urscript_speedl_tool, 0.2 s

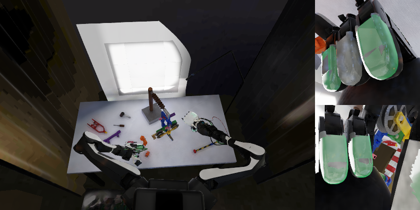R 238 1175 616, -33 93 -14, 61 10 -79, 28, tips 44 104 74, 49 50 78, 24 79 11, 36 79 -5, 51 78 -21. L -96 1236 471, 76 40 51, -56 80 22, 12, tips 23 -94 65, 22 -54 68, 16 -78 7, 32 -76 -5, 50 -74 -17. Camera 1306, 0 83 56, 100 0 0

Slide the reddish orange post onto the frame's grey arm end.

speedl(in_tool([0.001, -0.037, -0.001, 0.03, -0.33, 0.20]), a=5) # right
rq_move(162) # right
set_thumb([0.000, 0.000, 0.000]) # right
set_index([0.000, 0.000, 0.000]) # right
set_middle([0.000, 0.000, 0.000]) # right
set_ring([0.000, 0.000, 0.000]) # right
set_little([0.000, 0.000, 0.000]) # right
speedl(in_tool([0.057, -0.075, 0.030, 0.09, -0.07, -0.38]), a=5) # left
rq_move(255) # left
set_thumb([0.000, 0.000, 0.000]) # left
set_index([0.000, 0.000, 0.000]) # left
set_middle([0.000, 0.000, 0.000]) # left
set_ring([0.000, 0.000, 0.000]) # left
set_little([0.000, 0.000, 0.000]) # left
